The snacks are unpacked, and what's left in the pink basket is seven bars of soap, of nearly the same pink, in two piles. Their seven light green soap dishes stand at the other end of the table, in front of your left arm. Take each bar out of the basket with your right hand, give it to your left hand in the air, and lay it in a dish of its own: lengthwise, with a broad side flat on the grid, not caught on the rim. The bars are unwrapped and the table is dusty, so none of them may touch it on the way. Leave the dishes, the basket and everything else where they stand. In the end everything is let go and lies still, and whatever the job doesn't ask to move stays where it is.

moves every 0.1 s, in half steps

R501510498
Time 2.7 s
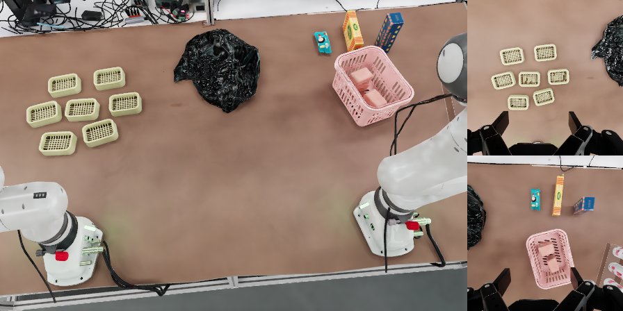C563 R613661469501600504599498514091e618613349 L354662449505600495600495507091e356616337

R502520497500498500500
R507542492500486500500
R511562490500474500500
R515570486500460500500
R517568480502452501500
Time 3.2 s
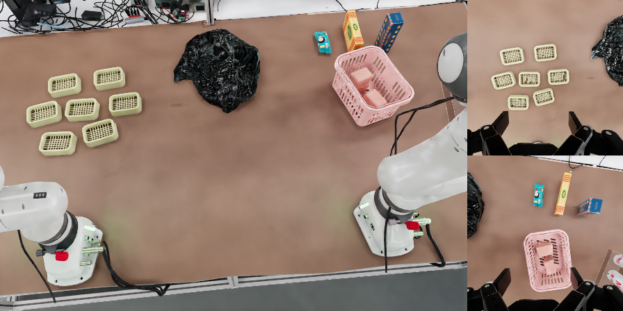C563 R614670469501600502596498527091e618613349 L354662449505600495600495507091e356616337

R515560474503448499500
R515552472504446500500
R513550471503446502494
R513550471503446502494
R512550472503446502493
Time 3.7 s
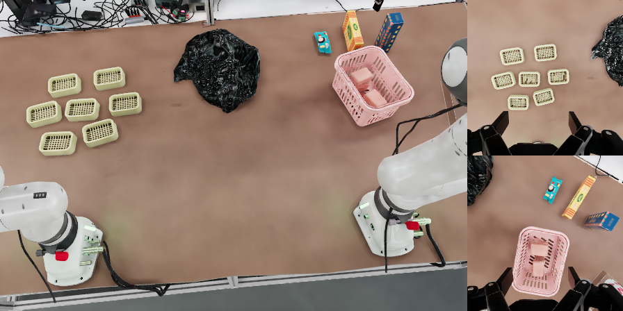C563 R616682467501600502581498558085e619613345 L354662449505600495600495507091e356616337

R511552474503444502500
R510552476503444502500
R510552476503444502500
R508552475502446504500
R508552475502446504500
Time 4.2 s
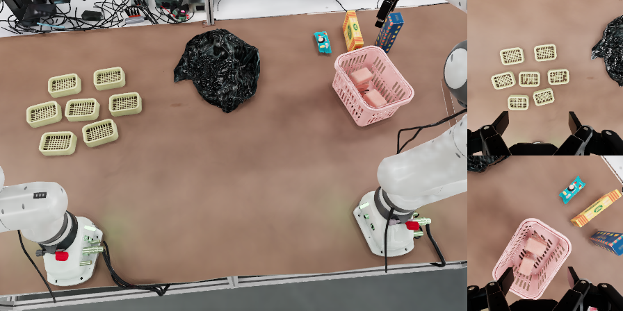C563 R619694465501600501556499583084e619612344 L354662449505600495600495507091e356616337

R507550476502446504494
R507550476502446504494
R506550478502446504493
R504550477502444504500
R503550479502444504500
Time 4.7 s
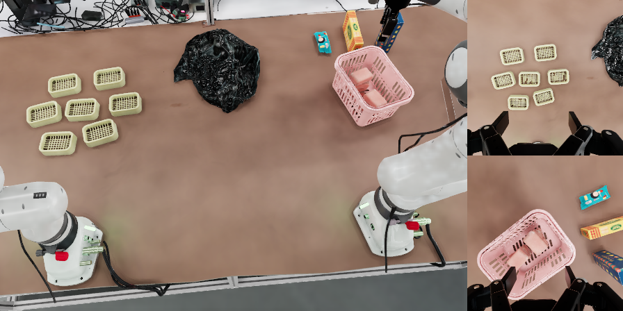C563 R621706462501600500523500597077e620612344 L354662449505600495600495507091e356616337

R504550481502446504500
R502552485502446504500
R501554487503446502500
R502556489503446502495
R500558493501444503495
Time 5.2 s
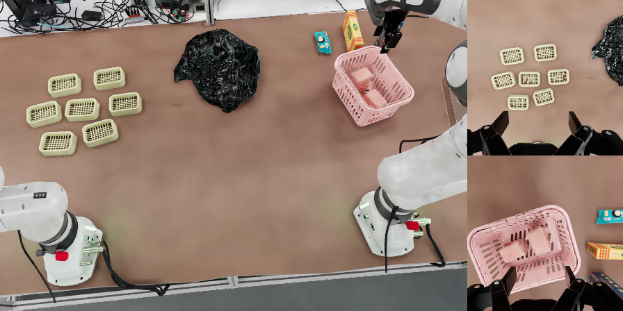C563 R622716459501600500488500599074e620612344 L354662449505600495600495507091e356616337

R500564496501444503493
R501566498501448503500
R499552502502462501500
R496546502502474501500
R495538504502484501500
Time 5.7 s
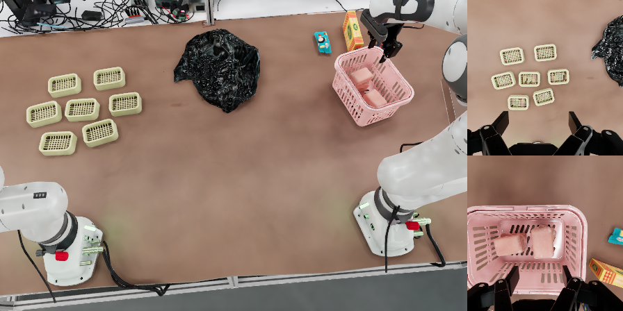C563 R623727458501600499462501593069e620613347 L354662449505600495600495507091e356616337

R495534504502488501500
R496530502503490502500
R498526503503490502500
R498522503502492504500
R498518503
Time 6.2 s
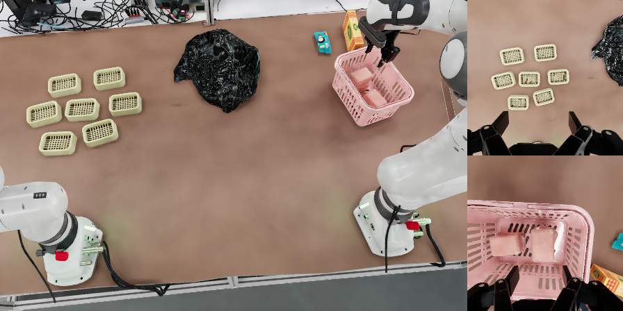C563 R623732458501600499457501590069e620614349 L354662449505600495600495507091e356616337

R496518502
R495520504
R493516503
R495512504
R495506504
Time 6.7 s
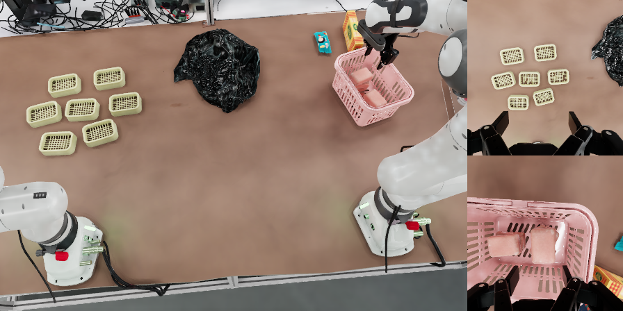C563 R623735458501600499457501590069e620614351 L354662449505600495600495507091e356616337

R494502506
R493500503
R493500503
R495500504
R496502502
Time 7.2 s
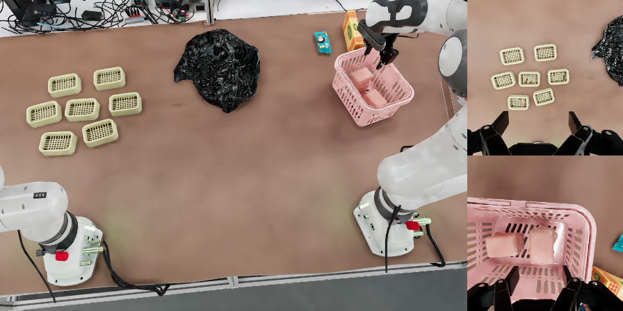C563 R623735459500600500456500590069e620614351 L354662449505600495600495507091e356616337

R497500501
hold
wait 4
R498512499500502500500
R495524497
R493546496498506499500
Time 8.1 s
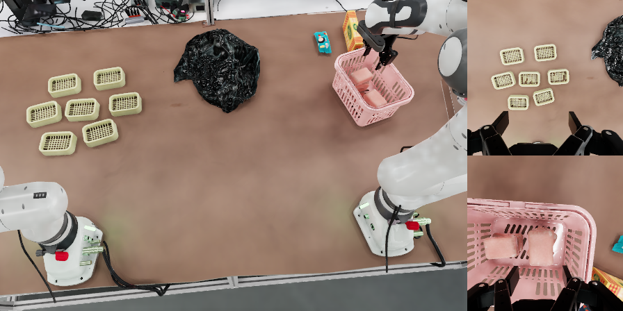C563 R622737458499600500456499590069e620614352 L354662449505600495600495507091e356616337

R491560495498508499500
R492560498499508497500
R494556499499508497500
R495546501499508497500
R496536502500506500500
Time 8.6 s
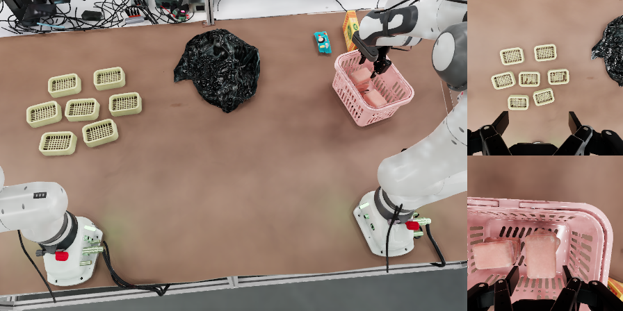C563 R621747458500600500458500591069e619616356 L354662449505600495600495507091e356616337

R498528503
R497522501
R497520501
R497520501
R497520501
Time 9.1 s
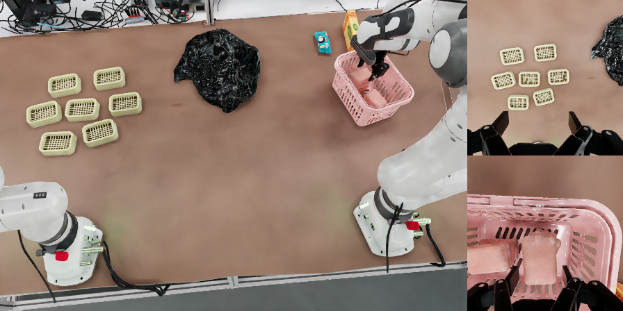C563 R621751458499600500459499591069e619617359 L354662449505600495600495507091e356616337

R497518501
R497512501
R497508501
R497504501
hold
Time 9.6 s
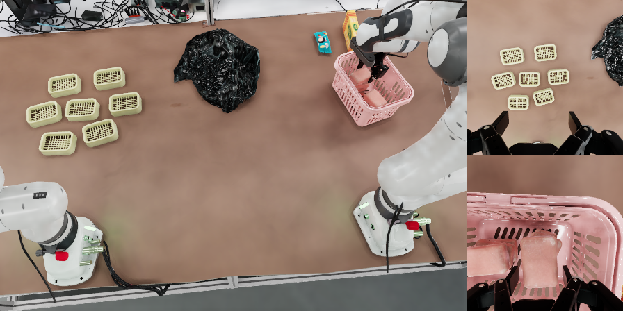C563 R622753458499600500459500591069e619617360 L354662449505600495600495507091e356616337

hold
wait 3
R497502501498502499460
R499500502498502499460
R502500501498502499460
R503498502500502500460
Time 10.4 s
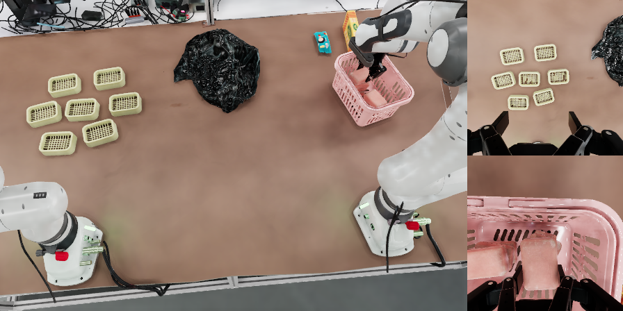C563 R621753458499600500460500592054e619617360 L354662449505600495600495507091e356616337

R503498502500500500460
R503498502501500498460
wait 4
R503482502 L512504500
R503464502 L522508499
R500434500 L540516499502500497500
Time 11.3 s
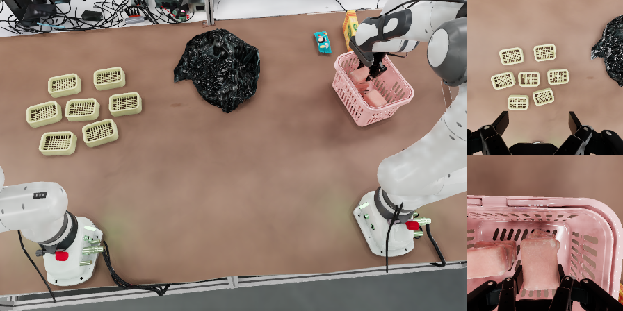C563 R621752459499600501460499592054e619617359 L355662449505600495600495506091e356616337

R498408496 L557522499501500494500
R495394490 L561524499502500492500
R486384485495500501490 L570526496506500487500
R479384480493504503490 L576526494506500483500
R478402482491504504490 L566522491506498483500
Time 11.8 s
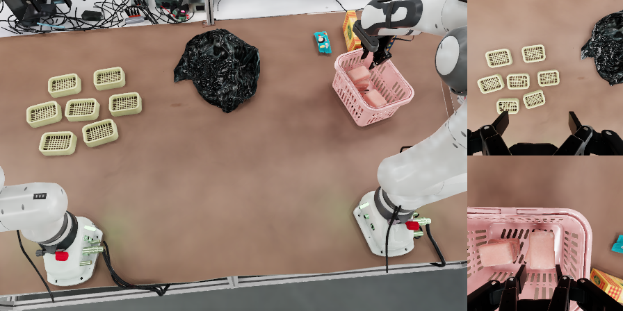C563 R619736459499600500461500592044e619614352 L366667451510599496599490504091e357616336

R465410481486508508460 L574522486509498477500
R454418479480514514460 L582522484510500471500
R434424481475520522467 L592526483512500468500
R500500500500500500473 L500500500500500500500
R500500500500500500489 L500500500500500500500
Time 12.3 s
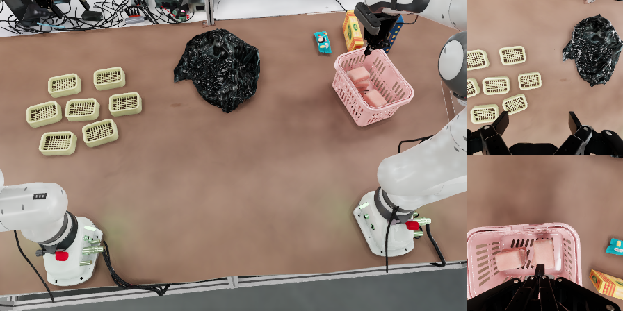C563 R615724459494600494468504595000e619614349 L377671451522597499597478504091e358615333

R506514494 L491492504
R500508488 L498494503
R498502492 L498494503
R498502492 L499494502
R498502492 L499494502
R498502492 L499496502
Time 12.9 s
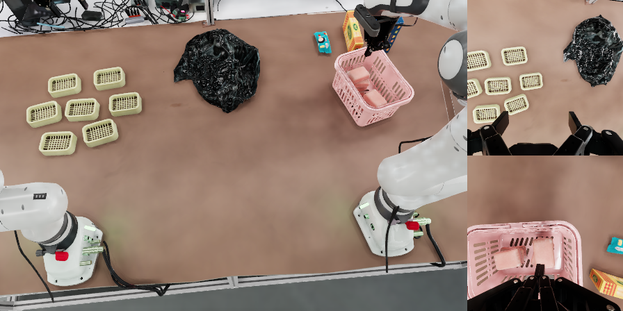C563 R615726458495600494467504594001e619614350 L376671451522598499598478504091e358615333

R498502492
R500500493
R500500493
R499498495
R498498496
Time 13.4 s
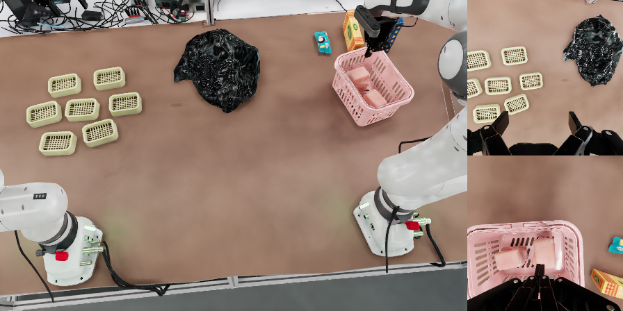C563 R616726458495600493468505595001e619614350 L376671452522598499598478504091e358615334

R498498496
R497498498
R497498498
hold
hold
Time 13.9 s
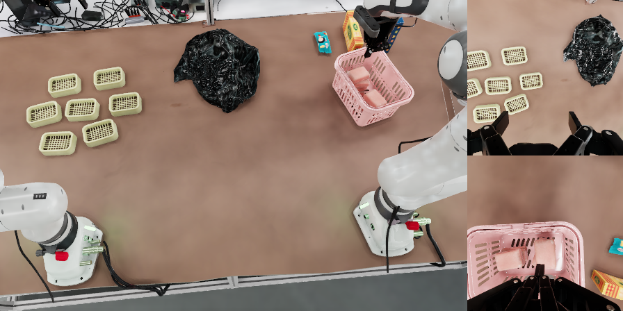C563 R615726458495600493467505594001e619614350 L376671452522598499598478504091e358615334

hold
hold
R503506499500498500540
R504516500502498501540
R506526501503498499540
R507536504504496498540
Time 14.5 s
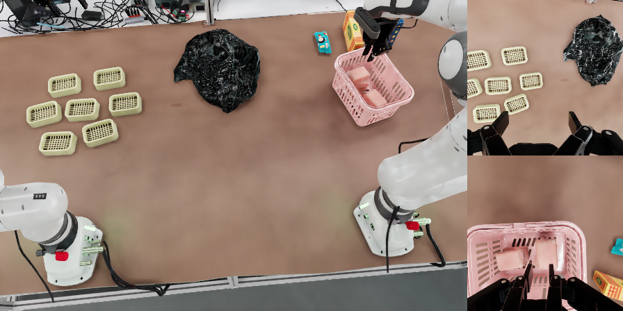C563 R616727457495600492467505594034e619614350 L376671452522598499597478504091e358615334

R508544510507496497540
R509548512508494495528
R512552514508494495515
R514556515509494493500
R516572516507494492500
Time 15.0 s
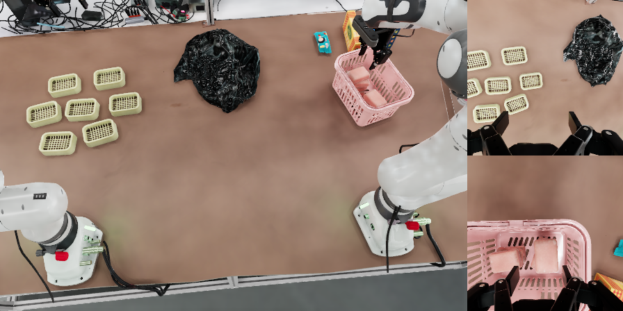C563 R616734457496600495464503593069e619614351 L376671452522598499597478504091e358615334

R517582515507492492500
R517584515507492492500
R516578516507492492500
R512554514506494494500
R511544513503496495500
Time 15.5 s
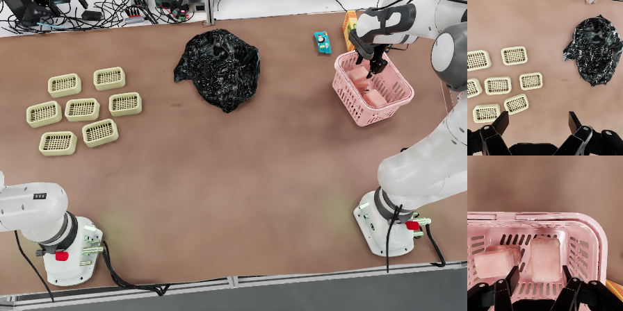C563 R618746457498600497462502592069e619616356 L376671452522598499597478504091e358615334

R508536514503498495500
R508534514505498496500
R508536514505498496500
R507536511
R505532510
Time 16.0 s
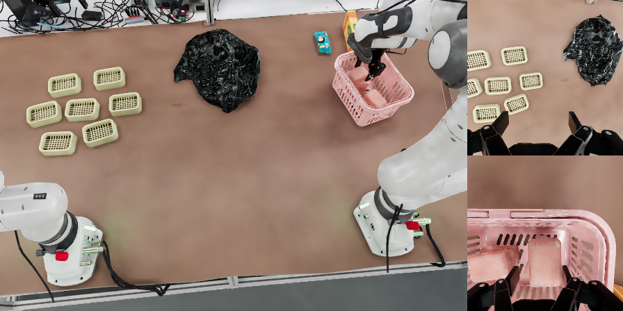C563 R618751457498600498462501592069e619617359 L376671452522598499597478504091e358615334

R504530512
R504530512
R504528512
R504524512
R504518512
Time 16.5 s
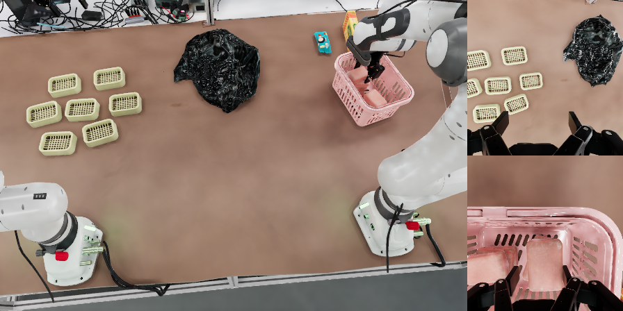C563 R618753457499600498462501592069e618617361 L376671452522598499597478504091e358615334

R504514512
R504512512
R504512509
R501510505
R501506503
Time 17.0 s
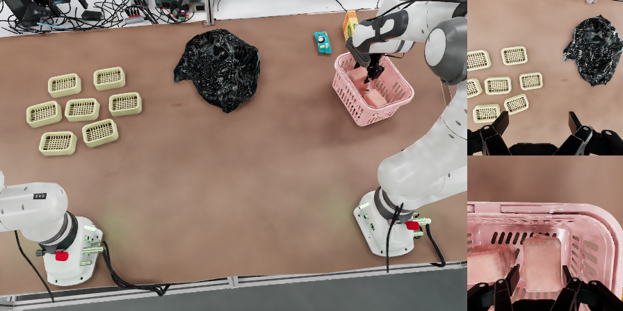C563 R619755458500600499461501592069e618618362 L376671452522598499597478504091e358615334

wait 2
R499496502
R502496501
R502496501
R502496501
R502496501
R501496503
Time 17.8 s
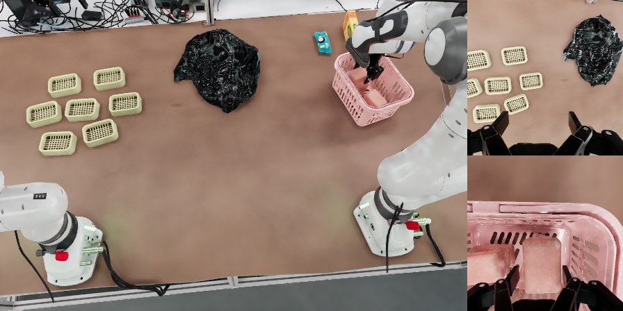C563 R619755458500600499460501592069e618618362 L376671452522598499597478504091e358615334

R499496502
hold
hold
hold
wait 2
R501498498498500499460 L500500500500500500492
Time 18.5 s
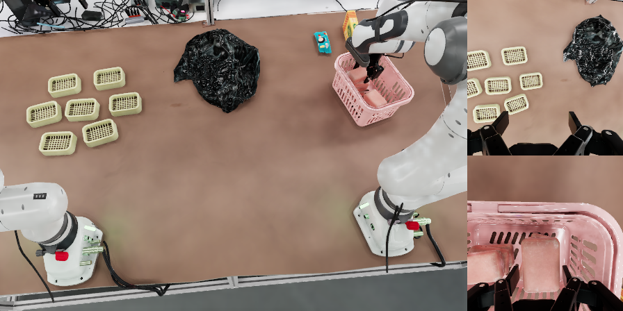C563 R619755459500600500461500592069e618618362 L376670452522598499597478504091e358615334

R501498498498500499460 L500500500500500500492
R499500497498500499460 L500500500500500500492
R499500497497500501460
R499500497499500502460
R499500497499500502460
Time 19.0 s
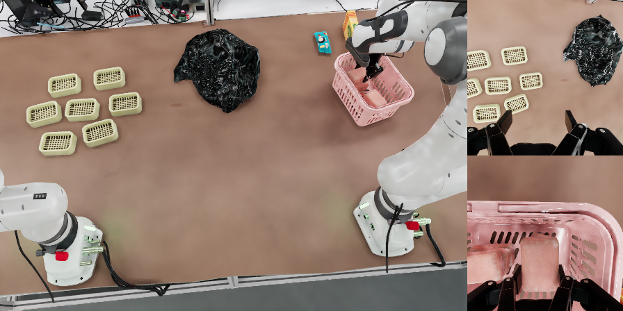C563 R619755459500600499461501592054e618618362 L376670452522598499597478504083e358615334

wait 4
R498482499 L507504500
R498464499 L517508499
R496434500 L532512498501500498500
R493410500 L543518498501500494500
R491394499 L551522500502500492500
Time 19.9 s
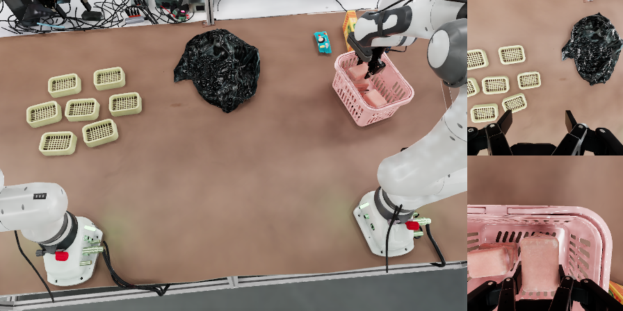C563 R619748459500600498461502592054e619617359 L380672451522597498597478503083e358615334

R492416498 L541518501504500493500
R483418497499502502490 L552520503506500487500
R475422494495506504490 L563520500507500481500
R472426497494508506490 L566520500507500481500
R458424500489514510490 L571524498510500476500
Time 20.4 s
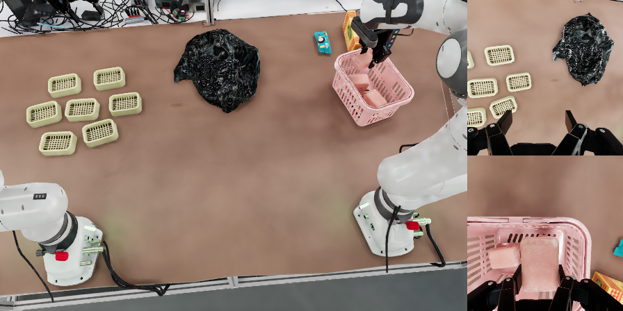C563 R616732457498600495462504593054e619614351 L388675451529596499596471503083e359614333

R444424499485518517490 L578526498511502469500
R428428499478524524490 L584528497513504466500
R418432500474528528490 L585530495514506464500
R410444502471532529490 L585530495514506464500
R405458506468532530490 L585530495514504464500
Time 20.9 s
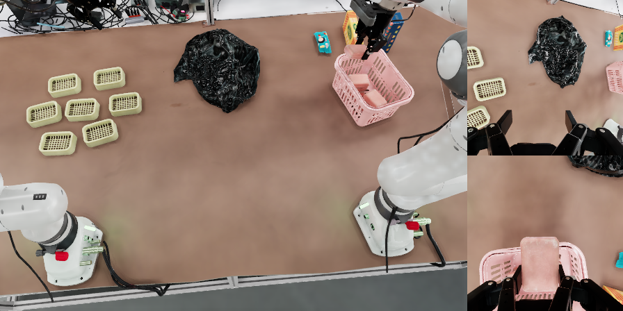C563 R604718453482596481476514596054e619614351 L404680451547588504588453499083e360614329

R401476510466532529490 L585528495514504464500
R397490513464532529490 L584528497516504465500
R397498513464534529490 L584526497516504465500
R397500513464534529490 L583526498516502465500
R397498513465534530490 L581524497515502467500
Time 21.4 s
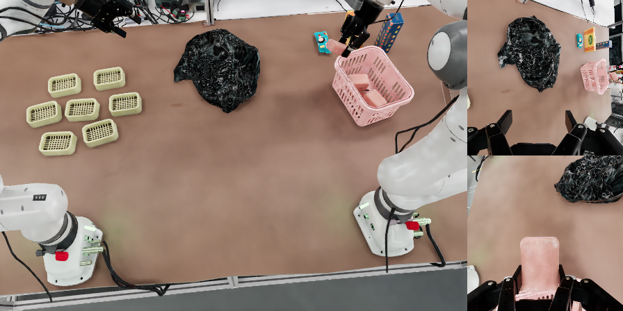C563 R585714450459585466490533594054e618617359 L419686450565575507576435493083e361613328

R398496511465534530490 L581524497515502467500
R399494509465534530490 L582524500515502467500
R400492507464534529490 L582526503516502465500
R400492507464534529490 L580528506514502464500
R400492507465534528490 L581532509513500466500
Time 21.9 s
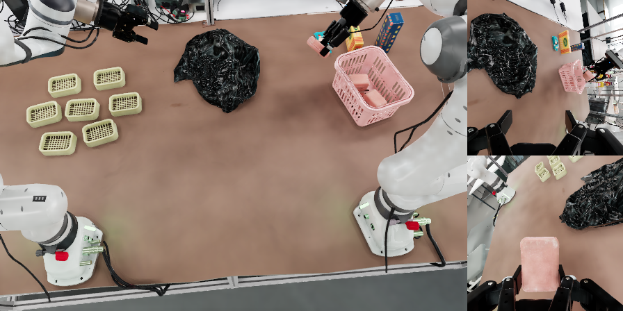C563 R566711449437566460500552585054e617620365 L434689448580559510560421486083e362613329

R399494505465534528490 L582534514513500466500
R400496503464534529490 L584534516513500466500
R402498497462536528490 L586534517513500466500
R403500495462536528490 L583534517513500466500
R405500494462536528490 L585534518512500468500
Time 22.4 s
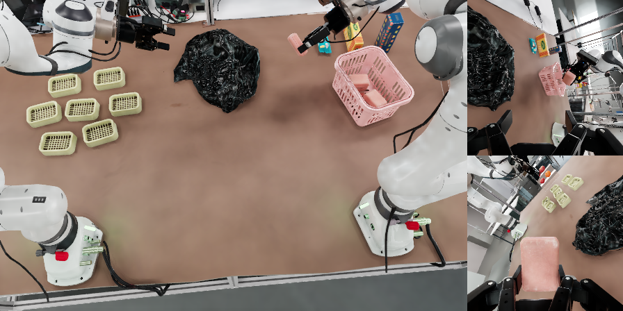C563 R547707447419543461503570571054e616621368 L449694447591539511541411479083e363616335

R404500496462536528490 L584532520512500468500
R406504497463538527490 L586530519513500466500
R405508499461538526490 L588524520512502465500
R405510499462538524490 L589520523513502463500
R405512499461538523490 L590514529513502463500
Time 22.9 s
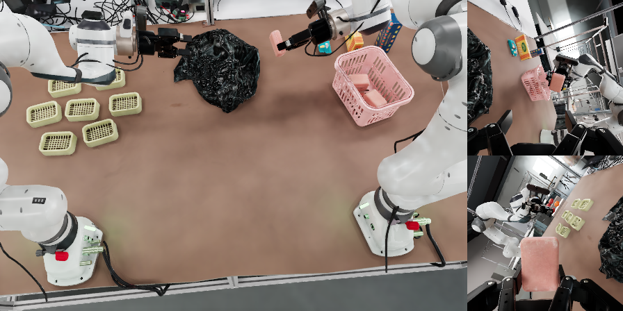C563 R529703445406516471498585553054e614622369 L464699446597520511523407472083e365620344

R403516498463536520490 L593512532511500467500
R403520498467532515490 L595510536510500468500
R404522496469528512490 L595510536509500473500
R406524497477522507490 L595506536508498479500
R412524499482516503490 L589506537505498484500
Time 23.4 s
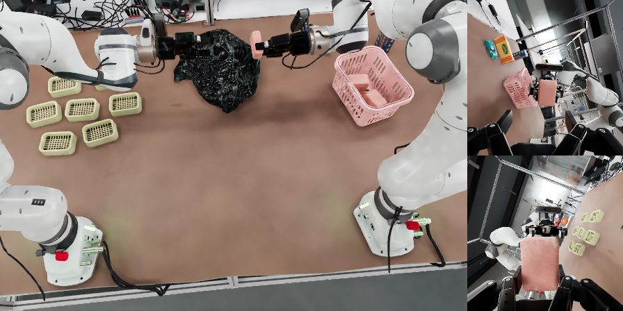C563 R510702442401499483493592539054e611622369 L479700447599505509507406468083e368627355

R422526502487514499490 L582506535504496489500
R436526506490512497490 L570506535504496493500
R456528511491510495490 L549510534503494495500
R464528513493508496490 L543512533502492497500
R469528516494508494490 L539512533501492498500
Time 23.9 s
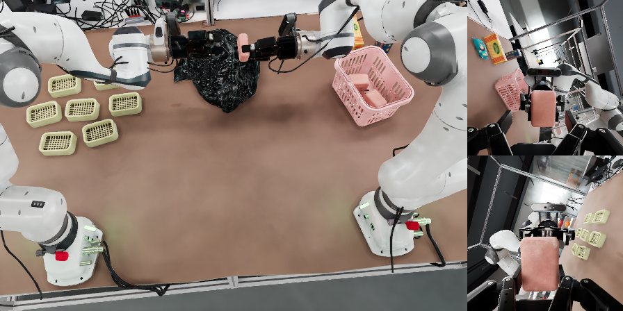C563 R501701440401497485492593536054e608623369 L489699448600501508503406467083e371631359

R468528518494508494490 L540514531503492499500
R468528518494508494490 L539514528503492499500
R468528518494508494490 L537514527501492498500
R473528518494506494490 L532516529501492498500
R477528519494506494490 L530516527501494498500
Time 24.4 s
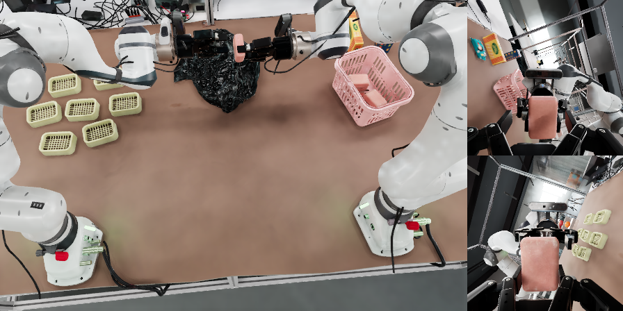C563 R497701440401497486492593536054e607623369 L493699449600501508503406467083e372632360

R480528518494506494490 L532516529501494498500
R481528519494508494490 L530516527501494498500
R484528519494508494490 L526516527501492498500
R486528520494508494490 L520516526500492500500
R487528518494508494490 L516516524502492501500
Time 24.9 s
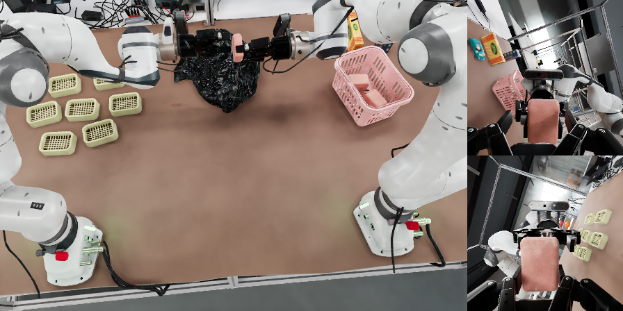C563 R496701440401497486492593536054e606624370 L495699449600500508503406467083e373633361

R489528519494508494490 L514516523502492501500
R489528519494506494490 L514514523503494499500
R490524513496504495490 L514512520
R492518509 L510510515
R498510508 L503508511
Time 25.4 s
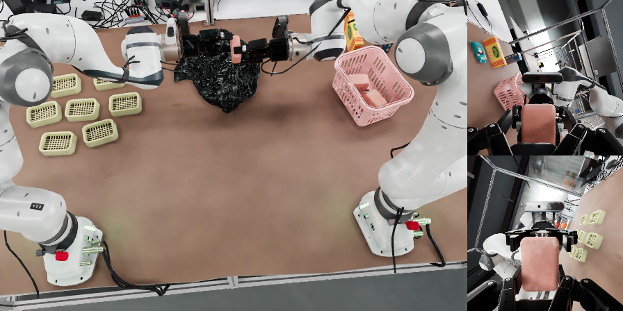C563 R494705442401499488495594534054e605624371 L497701452599500511504406466083e374635363

R501502505 L499504506
R503498502
R504496500 L497496498
R502496497 L499494495
R500496496 L499496495
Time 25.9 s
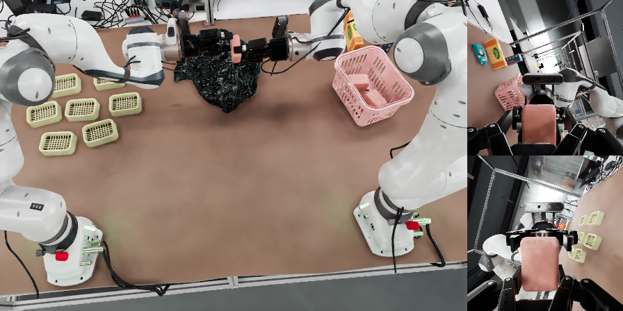C563 R494705443401499489495594534054e605625372 L497702453599500511504406466083e375636364

R500496496 L499496495
R502496497 L498496496
R502496497 L496496495
R504496498 L496496495
R502496497 L496496495
R502496497 L498496496
R502496497 L499498495
R502496497 L499500495
R502498497 L499502495
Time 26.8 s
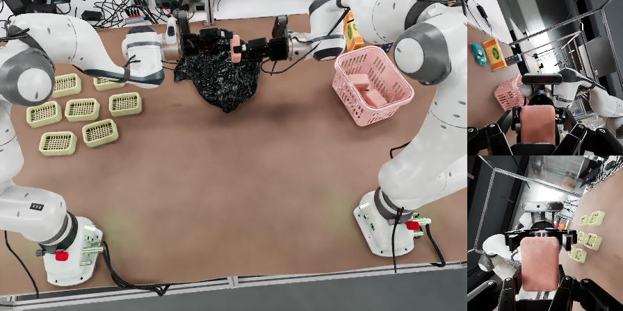C563 R494705443401499489495594534054e605625371 L497701453599500511504406465083e375636363

R502500497 L497504493
R502500497 L496504495
R502502497 L498502496
R503502495
R503502495
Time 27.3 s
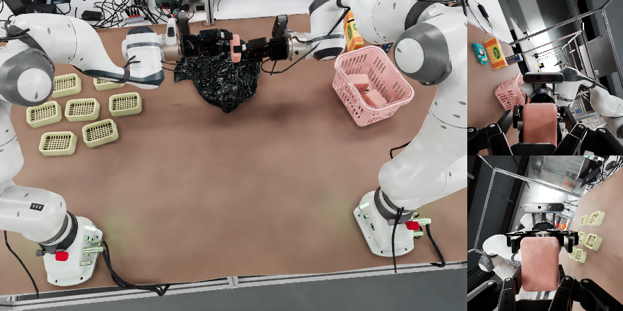C563 R494705443401499489495594534054e605625371 L497701452599500511504406466083e375636363

R503502495
R502502497
R502500497
hold
hold
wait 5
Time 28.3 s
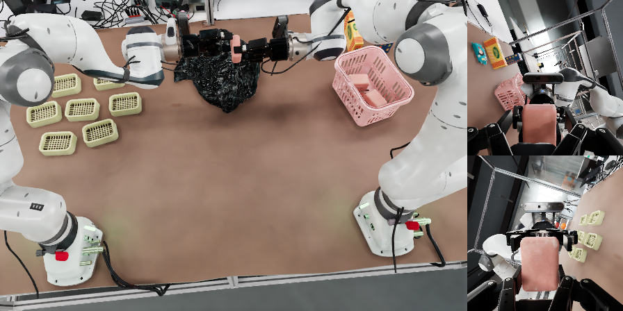C563 R495705442401499489495594534054e605624371 L497701452599500511504406466083e375635363

L500500500498500499460
L500500500498500499460
L500500500500500500460
L500500500500500500460
L499502502500500500460
